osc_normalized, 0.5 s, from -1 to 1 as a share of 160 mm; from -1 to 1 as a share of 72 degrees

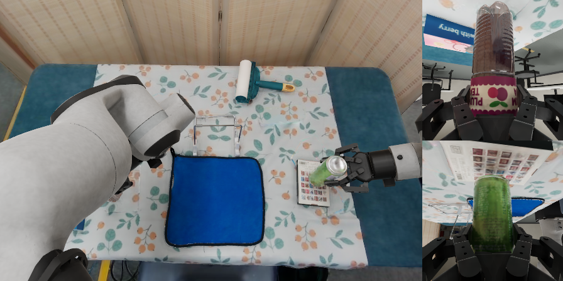R 434 -341 125, -2 88 -47, -100 -3 -1, 54. L 388 294 160, -47 75 -47, -85 -53 -1, 59. Camera 215 -20 853, 39 1 -92, 1 -100 -1

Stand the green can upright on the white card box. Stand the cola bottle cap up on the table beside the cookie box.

[0.001, 0.003, -0.004, 0.000, 0.000, 0.000, 0.67, 0.001, -0.001, 0.001, 0.000, 0.000, 0.000, 0.56]
